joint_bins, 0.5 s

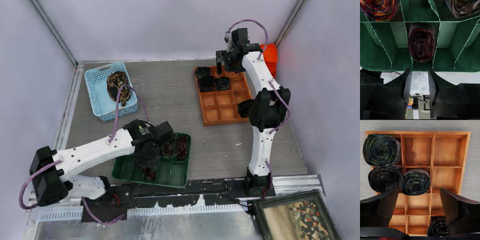R joints 5 128 123 -51 0 0, 541 -264 135, 55 5 -83, 8 -100 0, 85. L joints -61 81 64 -75 -1 -50, 77 120 117, -2 3 -100, -18 -98 -3, 31. Camera -104 8 873, 46 -3 -89, -5 -100 1

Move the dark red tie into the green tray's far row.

128 128 128 128 128 128 250 121 127 119 134 129 120 88
